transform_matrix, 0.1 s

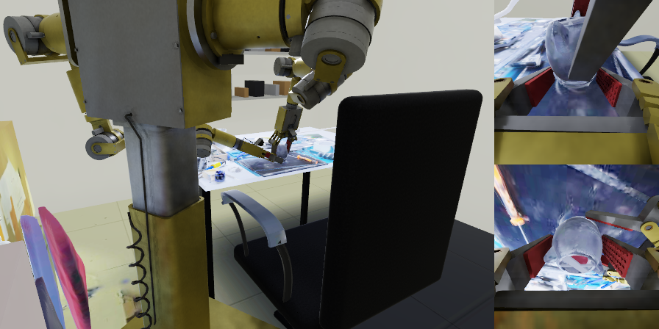R 604 -45 48, 12 26 -96, -92 40 -1, 66. L 589 -34 24, 77 -47 -43, -52 -86 1, 62. Camera -509 -525 384, 83 47 -31, 50 -87 0
right matrix: -0.380 -0.917 0.124 0.604 -0.880 0.400 0.256 -0.045 -0.284 -0.012 -0.959 0.048; gripper: 0.066
left matrix: 0.370 -0.518 0.771 0.589 -0.216 -0.855 -0.471 -0.034 0.903 0.007 -0.429 0.024; gripper: 0.062

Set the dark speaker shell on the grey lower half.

right matrix: -0.380 -0.917 0.123 0.604 -0.881 0.399 0.255 -0.046 -0.283 -0.012 -0.959 0.048; gripper: 0.081
left gripper: 0.058
